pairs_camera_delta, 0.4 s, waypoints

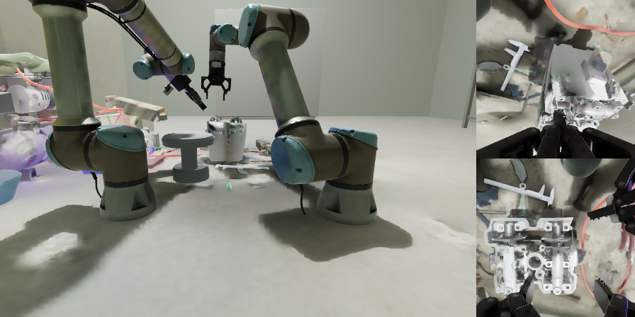R -109 -288 1282, -7 97 22, -100 -5 -7, 75. L -158 -233 1195, 61 69 39, -33 -23 92, 1. Camera 319, 0 -97 -24

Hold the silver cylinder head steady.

done
